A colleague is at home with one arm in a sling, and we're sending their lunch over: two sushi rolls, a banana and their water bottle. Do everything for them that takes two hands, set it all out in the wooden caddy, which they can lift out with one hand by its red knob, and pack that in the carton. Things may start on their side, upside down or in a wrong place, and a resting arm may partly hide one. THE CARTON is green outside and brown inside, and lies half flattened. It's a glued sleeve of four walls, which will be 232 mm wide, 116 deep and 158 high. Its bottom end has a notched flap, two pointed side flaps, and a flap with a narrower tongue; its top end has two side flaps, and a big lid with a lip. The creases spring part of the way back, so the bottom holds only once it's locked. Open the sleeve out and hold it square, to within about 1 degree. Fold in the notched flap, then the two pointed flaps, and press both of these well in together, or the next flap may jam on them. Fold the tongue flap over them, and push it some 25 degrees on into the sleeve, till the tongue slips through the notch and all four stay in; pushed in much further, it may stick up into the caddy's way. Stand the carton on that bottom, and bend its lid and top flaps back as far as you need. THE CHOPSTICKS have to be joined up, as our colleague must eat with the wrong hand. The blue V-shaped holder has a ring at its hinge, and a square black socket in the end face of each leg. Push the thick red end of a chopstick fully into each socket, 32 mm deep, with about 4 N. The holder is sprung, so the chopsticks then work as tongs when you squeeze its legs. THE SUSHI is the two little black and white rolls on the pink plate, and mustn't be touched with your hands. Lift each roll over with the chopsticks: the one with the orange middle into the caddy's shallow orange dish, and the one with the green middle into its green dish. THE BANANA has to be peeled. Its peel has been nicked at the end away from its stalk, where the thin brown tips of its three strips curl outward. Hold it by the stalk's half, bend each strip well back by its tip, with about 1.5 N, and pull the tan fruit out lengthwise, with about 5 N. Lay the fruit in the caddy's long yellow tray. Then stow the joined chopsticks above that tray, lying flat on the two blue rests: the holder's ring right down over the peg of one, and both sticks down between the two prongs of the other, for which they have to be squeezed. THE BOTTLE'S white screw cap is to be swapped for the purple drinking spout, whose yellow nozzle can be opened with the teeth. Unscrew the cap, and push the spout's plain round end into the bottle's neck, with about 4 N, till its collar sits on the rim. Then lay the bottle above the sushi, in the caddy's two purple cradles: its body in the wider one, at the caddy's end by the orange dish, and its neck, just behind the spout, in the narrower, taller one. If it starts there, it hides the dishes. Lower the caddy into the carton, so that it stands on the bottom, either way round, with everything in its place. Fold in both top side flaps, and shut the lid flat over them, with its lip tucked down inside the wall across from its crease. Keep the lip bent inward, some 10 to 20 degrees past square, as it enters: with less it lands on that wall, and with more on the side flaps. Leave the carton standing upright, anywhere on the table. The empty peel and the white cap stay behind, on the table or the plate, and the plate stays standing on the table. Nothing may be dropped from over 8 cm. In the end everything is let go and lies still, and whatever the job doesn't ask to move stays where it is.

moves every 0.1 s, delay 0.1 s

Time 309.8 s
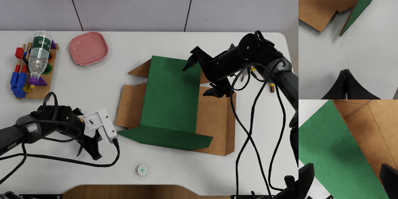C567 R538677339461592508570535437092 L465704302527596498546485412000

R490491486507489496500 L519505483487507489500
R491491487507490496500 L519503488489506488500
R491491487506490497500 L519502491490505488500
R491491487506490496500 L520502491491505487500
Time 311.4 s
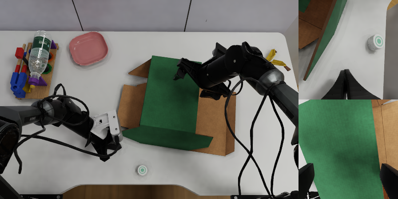C567 R534675336468594515585535462092 L479707297555580474525455414000

R498496495 L504497495497501498500
R498496495 L503498495497502498500
R498496495 L503498495497501498500
R498496495 L503498496497501498500
R499497495 L503498496497501498500
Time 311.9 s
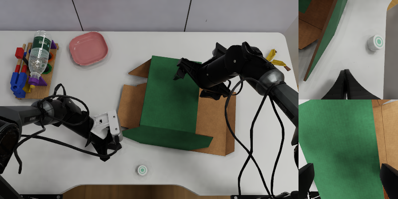C567 R533674335468593515585536461092 L480707297555579474525455414000

R499498496 L503498496497501498500
R499499497 L503498496497501498500
R499500497 L503498496497501498500
R500500498 L502498496497501498500
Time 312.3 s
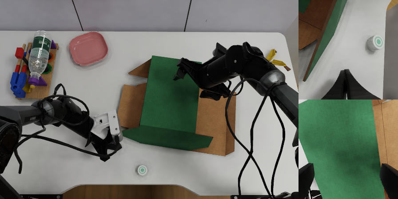C567 R533674335468593515585536461092 L480707296555579473524454414000

R500500498 L502498497
R500500498 L501499499
R500500498
R500500498
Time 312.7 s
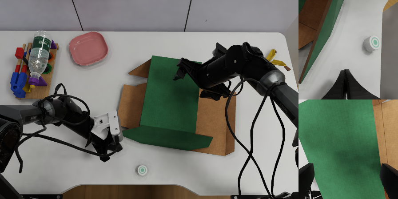C567 R533674335468593514585536461092 L480706296556578472523453415000

hold
hold
hold
hold
hold
